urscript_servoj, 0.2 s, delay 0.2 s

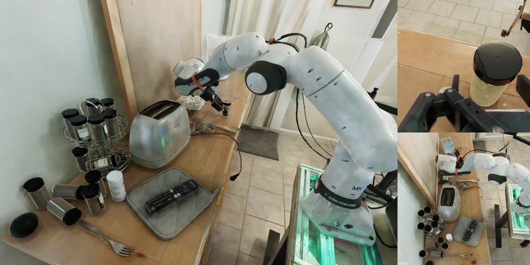R joints -5 55 -21 -65 -19 80 -45, 519 -325 330, -72 -33 -61, -42 91 1, 73. Camera 236 610 795, 36 -76 -54, -89 -45 5
servoj([-0.0829, 0.9551, -0.3688, -1.1270, -0.3388, 1.3890, -0.7785])
rq_move(46)

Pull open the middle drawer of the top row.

servoj([-0.0824, 0.9433, -0.3678, -1.1357, -0.3367, 1.3962, -0.7754])
